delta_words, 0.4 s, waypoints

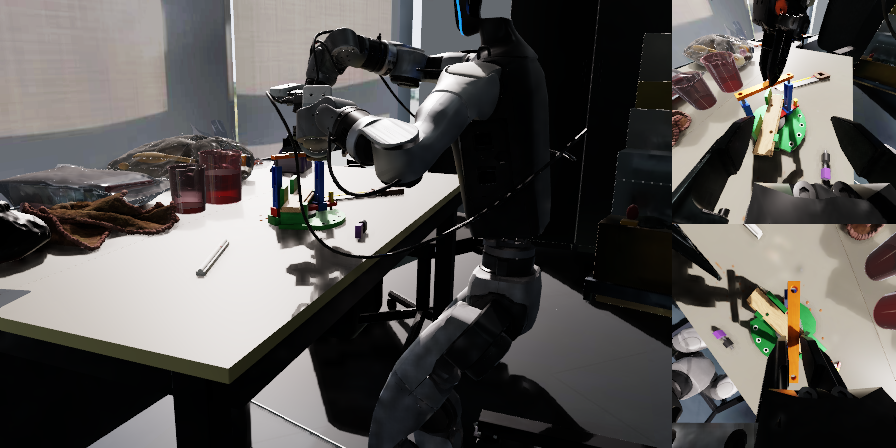R -69 169 1211, -29 93 -24, -61 1 79, 13. L -32 160 1111, -1 35 94, 100 0 1, 81. Camera 312, 0 26 97, 100 0 0

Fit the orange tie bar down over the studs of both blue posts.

R down 5 near 1 tipright 1 close 13
